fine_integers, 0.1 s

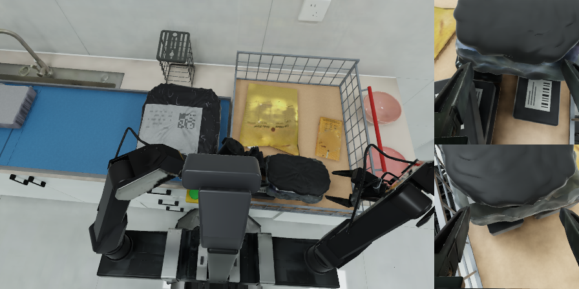R 187 -345 158, 30 75 -59, 93 -37 0, 76. L 219 -127 157, 14 -85 -52, -99 -16 0, 77. Camera -41 2 936, 41 3 -91, 6 -100 0
18749,-34520,15845,-20036,-13534,-10244,7570,21900,-12720,15714,17453,-14834,9847,7720

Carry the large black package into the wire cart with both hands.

18661,-35652,18382,-20736,-13647,-10087,7564,21897,-9758,18100,17416,-14984,9763,7790
